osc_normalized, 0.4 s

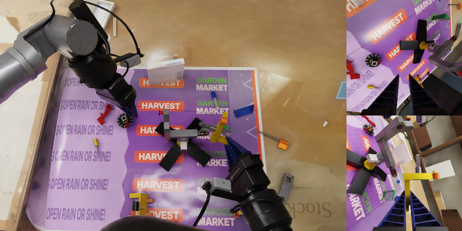R 366 -99 156, 78 55 -30, 48 -20 86, 11. L 395 162 132, -17 -45 -88, -30 -83 48, 23. Camera 153 -4 862, 34 7 -94, 21 -98 0

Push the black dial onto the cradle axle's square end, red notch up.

[0.077, 0.120, -0.003, -0.102, -0.389, 0.197, 1.00, 0.000, 0.000, 0.000, 0.000, 0.000, 0.000, 0.54]
